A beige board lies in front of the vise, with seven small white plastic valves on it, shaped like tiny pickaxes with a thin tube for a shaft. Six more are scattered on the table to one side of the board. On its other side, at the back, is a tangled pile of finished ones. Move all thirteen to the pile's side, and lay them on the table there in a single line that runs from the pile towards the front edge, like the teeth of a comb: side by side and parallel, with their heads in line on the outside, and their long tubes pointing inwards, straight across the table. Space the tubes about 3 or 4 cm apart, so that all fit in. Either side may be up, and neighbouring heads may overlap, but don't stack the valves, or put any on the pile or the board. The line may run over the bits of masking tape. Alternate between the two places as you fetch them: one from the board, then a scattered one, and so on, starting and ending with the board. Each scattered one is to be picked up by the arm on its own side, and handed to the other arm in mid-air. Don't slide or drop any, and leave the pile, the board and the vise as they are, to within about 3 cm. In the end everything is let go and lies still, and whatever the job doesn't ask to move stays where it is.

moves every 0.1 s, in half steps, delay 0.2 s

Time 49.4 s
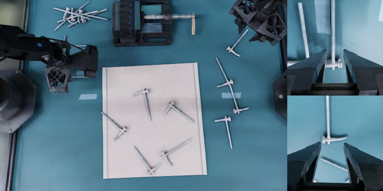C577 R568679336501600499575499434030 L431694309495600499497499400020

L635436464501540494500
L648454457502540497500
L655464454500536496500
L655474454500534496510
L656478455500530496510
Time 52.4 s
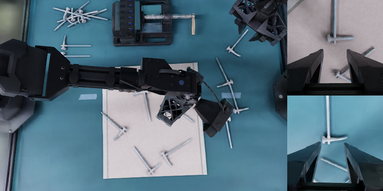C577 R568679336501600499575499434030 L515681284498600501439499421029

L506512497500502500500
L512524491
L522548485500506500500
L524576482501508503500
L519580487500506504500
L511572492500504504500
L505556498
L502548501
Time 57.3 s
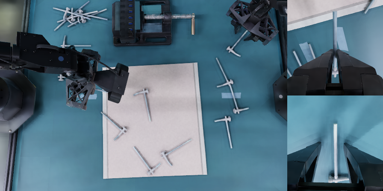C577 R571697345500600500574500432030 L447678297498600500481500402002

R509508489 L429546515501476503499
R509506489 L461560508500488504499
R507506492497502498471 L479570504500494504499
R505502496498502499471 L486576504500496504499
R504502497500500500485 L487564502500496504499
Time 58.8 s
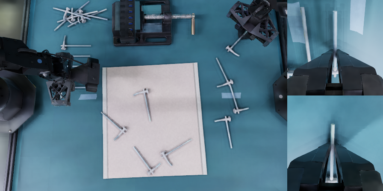C577 R572698344500600499573500432003 L434695300499600501496500400002

R502500497 L493506501
R502500497 L496502503
R505502496
R504502497
R505502496
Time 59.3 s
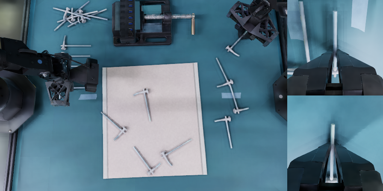C577 R572698344500600499573500432003 L432696301498600500498500400002

R505502496
R503486495 L500500500500500500520
R500472496 L498500499499500502520
R490432490506488506498 L501486498500500500513
R476400486514474512498 L501470498
R449384472527450522498 L515430497504502484500
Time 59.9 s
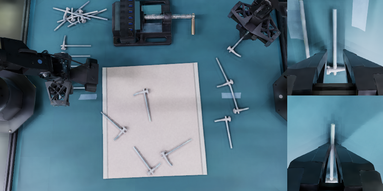C577 R573695343501600498574498433003 L432696301497600500498500400019

R431384456534432529498 L534396496506504469500
R420402443540418534499 L561384489511506440500
R419418436544414536499 L582386480515508417500
R416434434547416538499 L594408472513508399510
R412444432549416539499 L595428471509508390510
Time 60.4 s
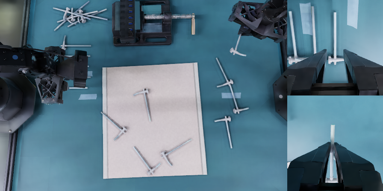C577 R559672334476595518594528482003 L439678300526596506498507400020

R411452429553418541499 L594448472504506395505
R440468455534448529499 L566462480501504425500
R440470452535450531499 L560470483500504436500
R459480470525466521499 L547476485498504446500
R441474453533456530499 L557476480497506443500
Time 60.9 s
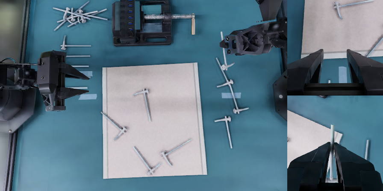C577 R544663323444579525580545539003 L455668296578561509502512401029

R457482467525470521499 L552478481496506450500
R440474452535458531499 L559476481495506444500
R456484464525468521499 L551478483495506447500
R439478449536460530499 L563476483495506449500
R422474438548454541498 L577472481495506449500
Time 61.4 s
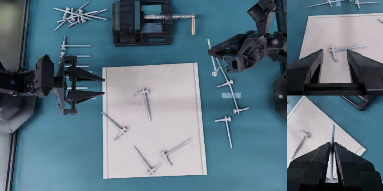C577 R534659315424561522557546568003 L467664294596526506504508400029

R401466423556452552499 L571474485497506461500
R396462420555456556498 L553480488499504477500
R391462425553464557499 L530486492500502488500
R382456429550470558498 L516486493499502493500
R385456440539480549498 L509486492501502494500
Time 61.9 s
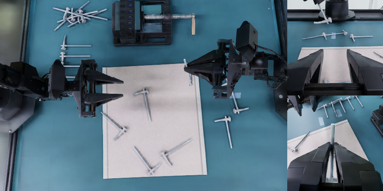C577 R516654301405528511517523596003 L479662292600501503503504400029

R395462450528486541498 L507488492
R422470467515492527498 L506488494
R443474479506496517498 L507488492
R467476489501498510498 L505490496
R482478492501498507498 L502492497
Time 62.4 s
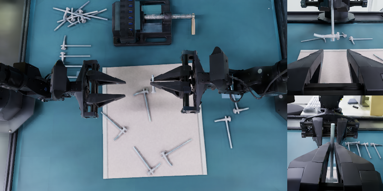C577 R495649292400500502502500600003 L481661291600500503503504400029

R489478491501498507498 L501496498
R491482492499498506498
R492482491499498506498
R493480492499498506498
R495484493
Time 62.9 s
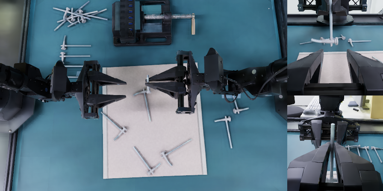C577 R493649291400499501501499600003 L481660291600499502503504400029

R496488495
R497490496
R499496497
R500496500
R501496503
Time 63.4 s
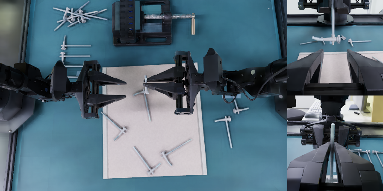C577 R493647290400497501501500600003 L481660291600498503503504400029

hold
L513490501
L524482502
L545472505
L563468506
L561474507
L549482507
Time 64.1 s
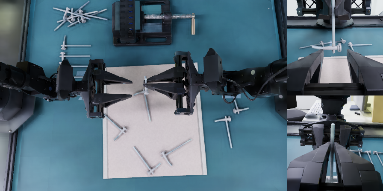C577 R493647290400497500500500600003 L487658291600499502502504400029

L534490505
L525498505
L515502506
L509504505
L503504506
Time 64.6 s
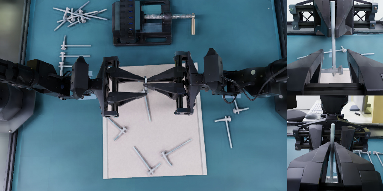C577 R493647290400497500500500600003 L495654291600498502502505400029

L502504505
L502504505499500502470
L502504505499500502470
L502502505499500502484
L503502504
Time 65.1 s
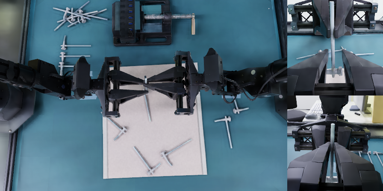C577 R493647290400497500500500600003 L496654291600498502502505400002

hold
hold
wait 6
R500498500500500500519
R500498500500500500519
R500500500500500500513
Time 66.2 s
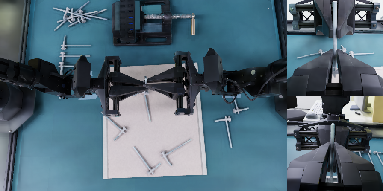C577 R493647290400497500500500600007 L496654291600499502502504400002

hold
hold
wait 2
R515502497504500497500 L484502500499500502499
R530508496506500494500 L469502498498500503499
R565524486524496474500 L429510499501498523499
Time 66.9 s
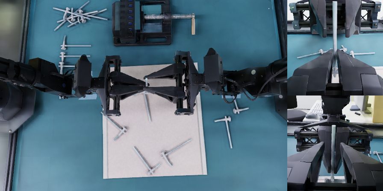C577 R493646290400497500500500600020 L496655292600499502502504400002

R592542476539490455500 L400514499502498540499
R607554464553480438500 L386522498503498559499
R575544469535484453500 L412524497502498549499
R579552469540480449500 L412530497503500557499
R554544478528486463500 L431530496501500547499
